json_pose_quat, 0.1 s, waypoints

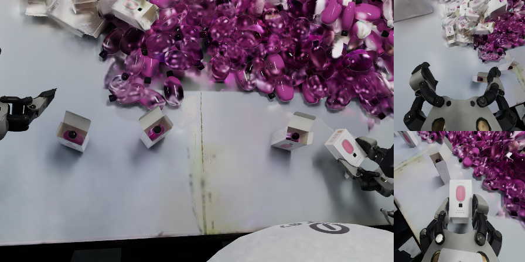R 260 -302 61, 61 62 -49, 71 -70 0, 51. L 358 338 209, 78 -25 -58, -29 -96 2, 120. Camera 151 204 854, 19 -22 -96, -4 -98 21
{"right": {"position": [0.260, -0.302, 0.061], "rotation": [0.195, -0.795, -0.335, -0.467], "gripper": 0.051}, "left": {"position": [0.358, 0.338, 0.209], "rotation": [0.075, 0.880, -0.126, 0.453], "gripper": 0.120}}

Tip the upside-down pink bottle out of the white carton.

{"right": {"position": [0.263, -0.305, 0.064], "rotation": [0.207, -0.781, -0.322, -0.494], "gripper": 0.048}}
